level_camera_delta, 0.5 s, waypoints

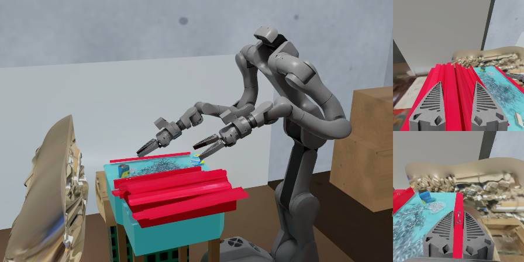R -287 822 1914, -82 52 -24, -28 0 96, 29. L 10 669 1578, -87 46 -19, -21 1 98, 99. Camera 865, 0 34 94, 100 0 0

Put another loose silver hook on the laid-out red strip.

R534458485501484499502 L500500500500500500501
